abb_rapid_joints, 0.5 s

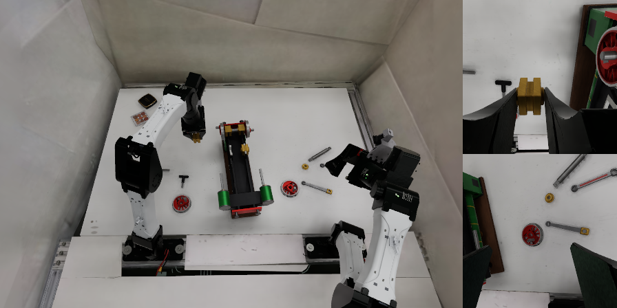R joints -24 36 50 -55 -29 10, 195 -299 227, 80 18 -58, -13 -89 -44, 95. L joints -20 112 104 -67 -4 -24, 377 169 154, 28 -2 -96, 7 -100 4, 30. Camera -178 44 953, 51 0 -86, -1 -100 0
T_ROB_R: MoveAbsJ [-24.4,36.5,49.6,-54.5,-29.2,9.9], vmax, fine, tool0;
T_ROB_R: g_MoveTo 94.9;
T_ROB_L: MoveAbsJ [-20.4,111.6,103.9,-66.8,-4.2,-23.6], vmax, fine, tool0;
T_ROB_L: g_MoveTo 30.0;

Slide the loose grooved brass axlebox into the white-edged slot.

T_ROB_L: MoveAbsJ [-37.9,121.5,130.4,-88.7,-9.3,-42.7], vmax, fine, tool0;
T_ROB_L: g_MoveTo 16.5;
